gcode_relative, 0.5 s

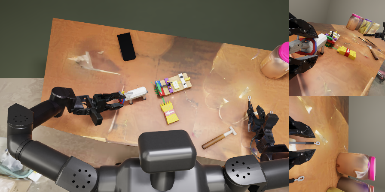R 370 -562 67, 86 -14 -50, -17 -99 0, 32. L 395 157 127, 26 -83 -49, -55 29 -78, 49. Camera 13 58 1315, 32 -1 -95, -1 -100 1

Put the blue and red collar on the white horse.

T1 G91 G1 X0.0 Y0.0 Z0.0 A0.0 B0.0 C0.0 S32.3
T2 G91 G1 X-4.1 Y3.5 Z-8.6 A7.5 B-16.2 C-11.3 S6.4
